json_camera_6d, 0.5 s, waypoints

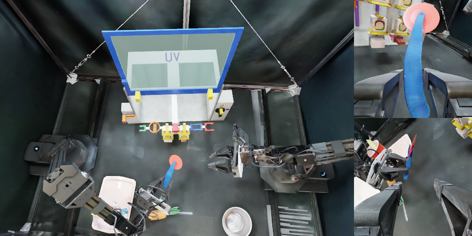R 127 158 787, -92 12 38, 27 -49 83, 41. L -40 252 869, 54 -71 45, 83 38 -40, 25. Camera 1000, 1 -39 -92
{"right": {"position": [0.127, 0.158, 0.787], "rotation": [-0.285, -0.863, -0.418, 0.273, -0.491, 0.827], "gripper": 0.041}, "left": {"position": [-0.040, 0.252, 0.869], "rotation": [-0.117, -0.591, -0.798, 0.833, 0.380, -0.403], "gripper": 0.025}}

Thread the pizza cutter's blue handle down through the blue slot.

{"right": {"position": [0.088, 0.170, 0.791], "rotation": [-0.149, -0.935, -0.323, 0.435, -0.355, 0.827], "gripper": 0.040}, "left": {"position": [-0.022, 0.249, 0.860], "rotation": [-0.178, -0.559, -0.810, 0.823, 0.367, -0.434], "gripper": 0.000}}
